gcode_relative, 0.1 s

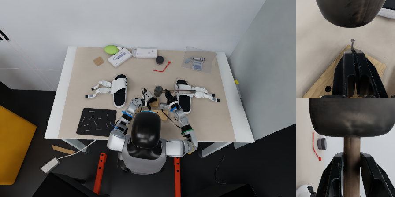R 386 -94 127, 84 53 8, -6 -5 100, 20. L 367 -28 44, 52 -76 -39, -82 -57 1, 1. Camera -175 -16 1037, 48 3 -88, 10 -99 2

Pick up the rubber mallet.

T1 G91 G1 X0.0 Y0.0 Z0.0 A0.0 B0.0 C0.0 S0.0
T2 G91 G1 X0.0 Y0.0 Z0.0 A0.0 B0.0 C0.0 S0.0
